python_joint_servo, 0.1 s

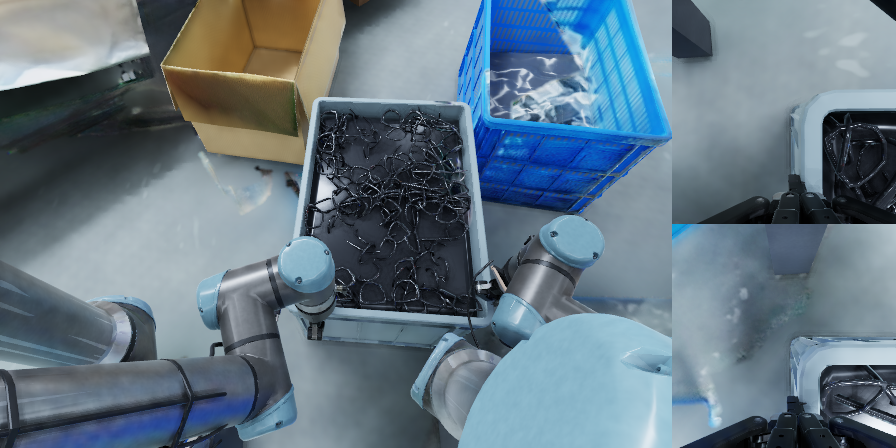R joints 55 -101 159 -148 -90 -31, 263 -330 354, 0 0 -100, 8 100 0, 0. L joints 19 -86 146 -149 -90 23, 228 40 352, -1 0 -100, 100 -7 -1, 0. Camera 52 -19 1126, 45 3 -89, 1 -100 -3
right.servo_j([0.956, -1.770, 2.771, -2.580, -1.574, -0.539])
right.gripper.move(0.000)
left.servo_j([0.329, -1.506, 2.545, -2.604, -1.577, 0.397])
left.gripper.move(0.000)

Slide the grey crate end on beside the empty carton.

right.servo_j([0.985, -1.763, 2.771, -2.586, -1.575, -0.502])
left.servo_j([0.347, -1.512, 2.551, -2.604, -1.574, 0.428])
